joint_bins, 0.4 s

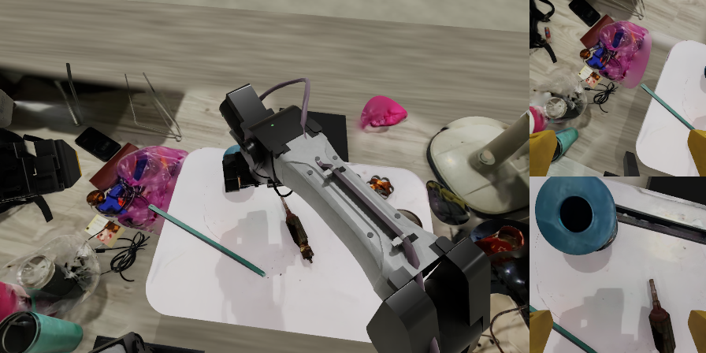R joints 40 118 105 -63 5 24, 361 51 132, 25 10 -96, 27 -96 -3, 93. L joints 32 76 97 -84 7 11, 240 356 312, 44 15 -89, 33 -94 1, 94. Camera 90 15 696, 43 5 -90, 12 -99 0

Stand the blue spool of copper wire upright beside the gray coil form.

135 199 235 98 145 150 254 128 128 128 128 128 128 255
